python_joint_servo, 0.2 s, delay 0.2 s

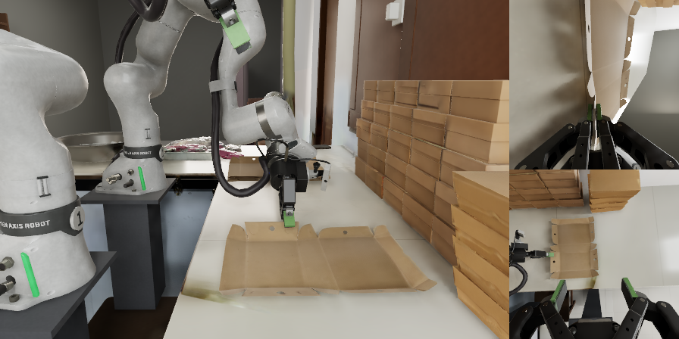R joints -4 -63 -8 -161 -3 126 -5, 344 -338 383, 46 0 -89, -1 -100 -1, 85. L joints -8 31 -20 -129 -97 141 67, 433 -98 32, 1 -82 -58, 1 -58 82, 4. Camera 357 -843 340, 0 97 -24, 100 0 0
right.servo_j([-0.063, -1.102, -0.131, -2.818, -0.048, 2.196, -0.093])
right.gripper.move(0.085)
left.servo_j([-0.143, 0.536, -0.343, -2.253, -1.701, 2.463, 1.178])
left.gripper.move(0.004)

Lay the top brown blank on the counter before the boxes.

left.servo_j([-0.143, 0.531, -0.344, -2.259, -1.703, 2.463, 1.180])
left.gripper.move(0.036)
